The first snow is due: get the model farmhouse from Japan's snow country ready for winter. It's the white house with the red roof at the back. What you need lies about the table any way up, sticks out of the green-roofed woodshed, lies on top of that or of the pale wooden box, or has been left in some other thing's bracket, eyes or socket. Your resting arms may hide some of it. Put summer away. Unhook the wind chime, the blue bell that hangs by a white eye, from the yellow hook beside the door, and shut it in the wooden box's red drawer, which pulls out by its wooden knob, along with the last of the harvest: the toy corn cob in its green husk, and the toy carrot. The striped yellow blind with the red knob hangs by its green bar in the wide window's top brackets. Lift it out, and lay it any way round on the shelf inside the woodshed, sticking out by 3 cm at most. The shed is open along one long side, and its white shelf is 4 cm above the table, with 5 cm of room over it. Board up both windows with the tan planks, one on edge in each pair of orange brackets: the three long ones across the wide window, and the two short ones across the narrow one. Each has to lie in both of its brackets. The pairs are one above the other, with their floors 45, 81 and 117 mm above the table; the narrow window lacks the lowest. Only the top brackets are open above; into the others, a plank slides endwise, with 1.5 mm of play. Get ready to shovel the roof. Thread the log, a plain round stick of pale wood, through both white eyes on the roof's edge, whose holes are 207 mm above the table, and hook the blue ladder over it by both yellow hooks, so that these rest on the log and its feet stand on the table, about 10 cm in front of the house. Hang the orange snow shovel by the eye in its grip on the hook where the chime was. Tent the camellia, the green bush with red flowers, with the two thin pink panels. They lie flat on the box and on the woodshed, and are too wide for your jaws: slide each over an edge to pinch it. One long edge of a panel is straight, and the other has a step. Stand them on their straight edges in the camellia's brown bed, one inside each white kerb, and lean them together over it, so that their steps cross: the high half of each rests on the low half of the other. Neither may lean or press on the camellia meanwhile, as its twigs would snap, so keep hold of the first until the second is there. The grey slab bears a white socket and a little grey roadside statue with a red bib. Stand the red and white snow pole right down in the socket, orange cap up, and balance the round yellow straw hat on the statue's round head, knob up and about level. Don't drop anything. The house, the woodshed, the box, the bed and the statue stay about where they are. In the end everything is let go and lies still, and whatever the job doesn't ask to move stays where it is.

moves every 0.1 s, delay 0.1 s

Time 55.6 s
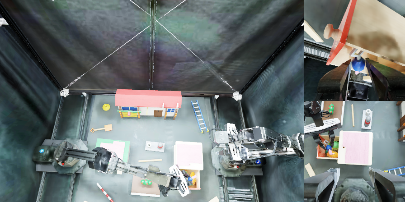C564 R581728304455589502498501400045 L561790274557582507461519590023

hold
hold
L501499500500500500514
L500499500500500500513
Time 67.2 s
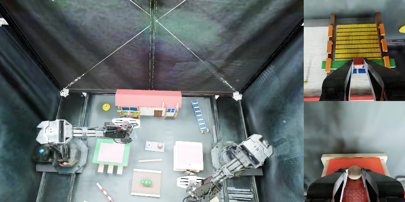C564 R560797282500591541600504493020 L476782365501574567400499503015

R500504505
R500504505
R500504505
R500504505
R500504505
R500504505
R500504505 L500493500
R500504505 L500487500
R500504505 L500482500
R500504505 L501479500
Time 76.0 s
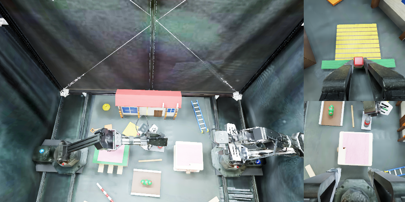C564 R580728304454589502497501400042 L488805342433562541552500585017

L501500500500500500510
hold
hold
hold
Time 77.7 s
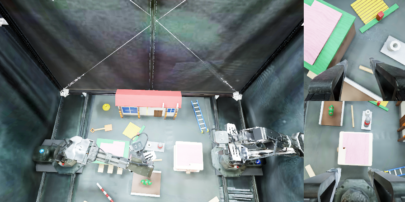C564 R580728304454589502497501400042 L485782303476583550594506534039

L453485454487531493500
L451499461488530494500
L451513466489528495500
L467529479493518498500
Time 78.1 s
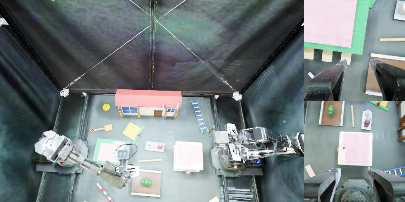C564 R580728304454589502497501400042 L469779288500591541600501498039

L483539490497509499500
L493536498499504501500
L495530500
L496520501
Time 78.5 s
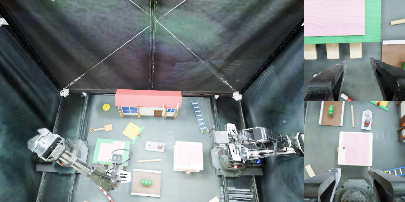C564 R580728304454589502497501400042 L465789285505593537600499490039

L496512502
L497508501
L497507501
L497507501
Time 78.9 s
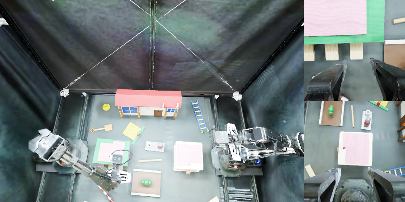C564 R580728304454589502497501400042 L465791285505593537599499490039

L497506501
L498505501
L498503501
L498502500
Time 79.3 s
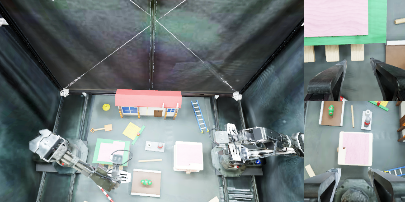C564 R580728304454589502497501400042 L464792286504592538599500490039

hold
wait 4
L501508503
L502517506500499499500
L502521507
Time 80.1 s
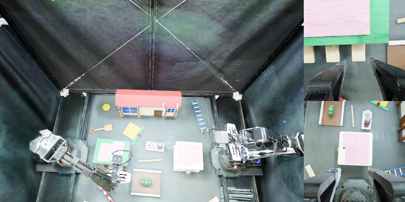C564 R580728304454589502497501400042 L464795286504592538599500489039

L503520509
L503514509
L502511508
L501506505
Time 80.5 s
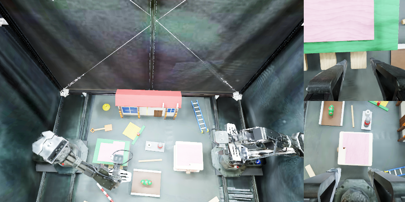C564 R580728304454589502497501400042 L465800288504592538599500489039

L500503504
L501501503501499500492
L501501503501499500492
L501500503500499500484
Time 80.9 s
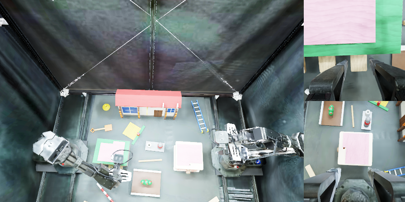C564 R580728304454589502497501400042 L465801288504592539599500490032

L501499503500500500484
L501499502500500500484
L501499502500500500484
L500499501500500500492
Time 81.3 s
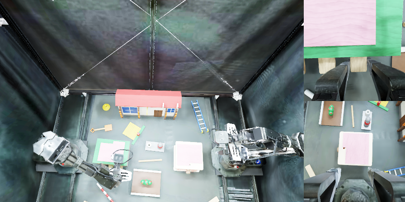C564 R580728304454589502497501400042 L465801289504592539600500490027

L500499500500500500492
L500499500500500500492
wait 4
L500499496
L500498491
L500498487
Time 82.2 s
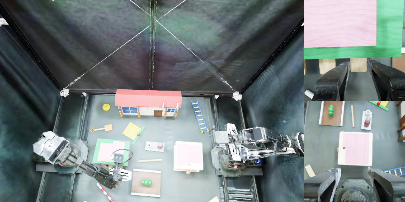C564 R580728304454589502497501400042 L464801289503592539600500491027

L500498484
L500499482
L500500483
L501500482
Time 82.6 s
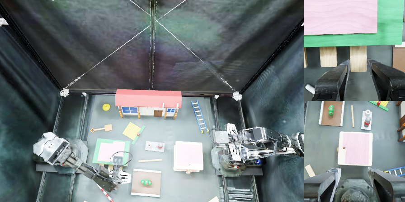C564 R580728304454589502497501400042 L464801285503592539600500490027

L501500482
L501499482
L501499483
L501500482
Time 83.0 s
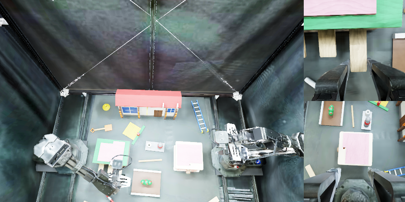C564 R580728304454589502497501400042 L463800281503592539600500490027

L500500482
L500500483
L500500483
L500500482
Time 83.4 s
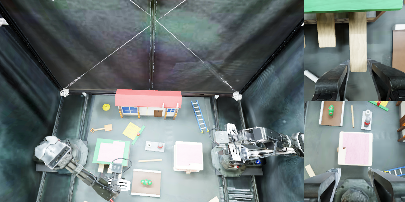C564 R580728304454589502497501400042 L463800276503592539600500490027

L500500482
L500500482
L500500482
L500500482
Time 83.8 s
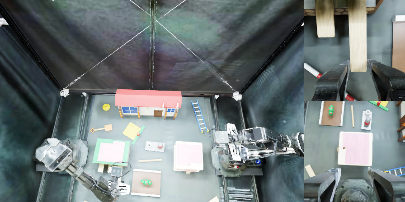C564 R580728304454589502497501400042 L463801272503592539600500491027

L499499482
L499499482
L499499483
L500500482
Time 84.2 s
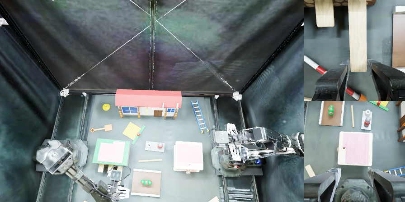C564 R580728304454589502497501400042 L462800268503592539600500490027

L500500482
L499500482
L499499482
L499499482
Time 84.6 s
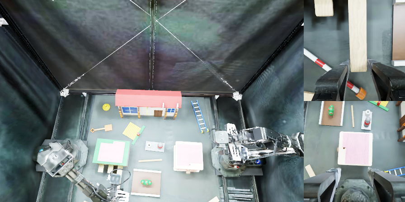C564 R580728304454589502497501400042 L462801263503592539600500490027

L499499482
L499499483
L499499483
L499498485
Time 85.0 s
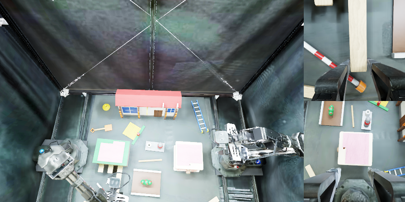C564 R580728304454589502497501400042 L462800259503592539600500490027

L500496487
L500493487
L499492487
L499491486
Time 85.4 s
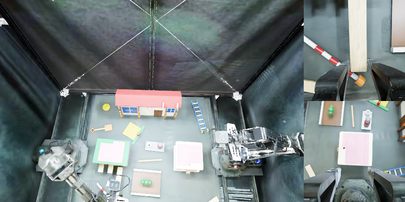C564 R580728304454589502497501400042 L462799257503592539600501490027

L498490486
L499491486
L499492487
L500494490
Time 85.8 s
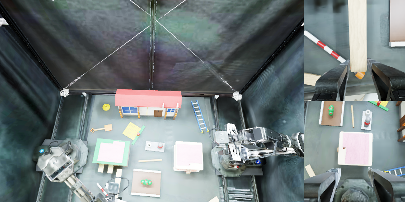C564 R580728304454589502497501400042 L461796254503592539600501490027

L500496492
L500498494
L500499494
L500499494
